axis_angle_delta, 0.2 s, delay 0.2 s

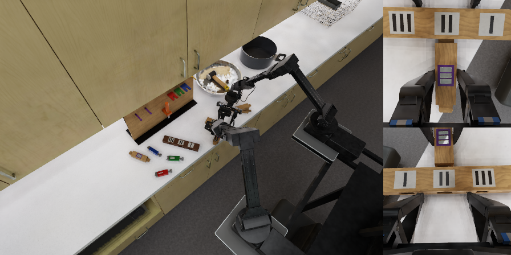R 415 -138 22, -20 67 -71, 96 29 0, 64. L 386 -42 21, 9 -30 -95, -96 -29 0, 30. Camera 85 525 1132, 35 -39 -86, -75 -67 0

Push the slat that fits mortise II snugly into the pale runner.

right position: 0.0 0.1 0.0; rotation: 0.35 0.71 0.61 0.4; gripper: 6.5
left position: 0.2 -1.2 -0.1; rotation: -0.30 -0.54 -0.79 0.5; gripper: 1.6
